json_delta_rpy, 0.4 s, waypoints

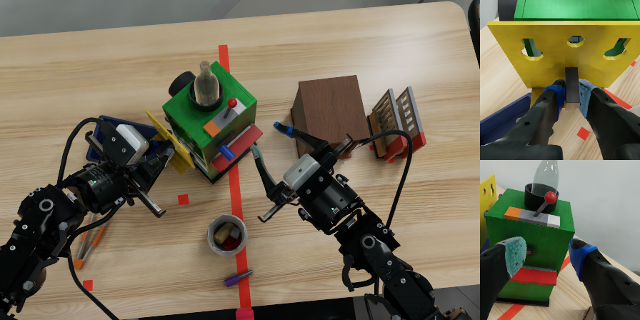R 335 -57 240, 82 57 -9, 57 -78 24, 38. L 350 96 179, 54 -68 -50, -78 -62 0, 10. Camera 149 0 813, 26 -3 -96, -10 -99 0

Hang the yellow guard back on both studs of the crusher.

{"right": {"position": {"x": 7.6, "y": 2.6, "z": 11.6}, "rotation": {"roll": 6.9, "pitch": 4.2, "yaw": 1.0}}, "left": {"position": {"x": 0.2, "y": -0.5, "z": -0.1}, "rotation": {"roll": 0.0, "pitch": 0.0, "yaw": -0.1}, "grip": 0.00}}
